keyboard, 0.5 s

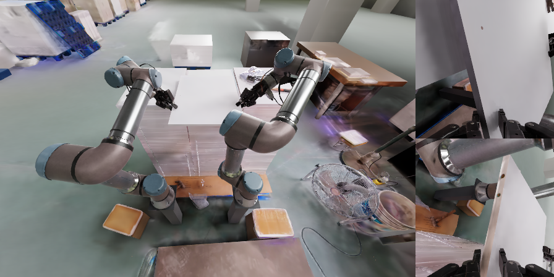R 187 498 689, -76 61 -24, -57 -80 -21, 27. L -186 498 660, 69 69 -21, 66 -72 -21, 29. Camera 567, 1 75 66, 100 -1 0

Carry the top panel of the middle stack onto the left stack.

R> a28 w1 x27 L> a28 r1 s2 x29
